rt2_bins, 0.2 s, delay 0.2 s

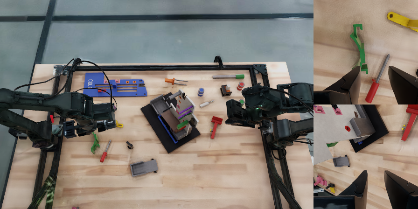R 9 -236 219, 2 58 -82, -3 -82 -58, 19. L 22 259 102, 2 -2 -100, 21 -98 3, 31. Camera -310 11 1041, 43 1 -90, 0 -100 -1

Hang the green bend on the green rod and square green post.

0 128 128 128 128 128 128 193 128 131 128 130 129 132 155
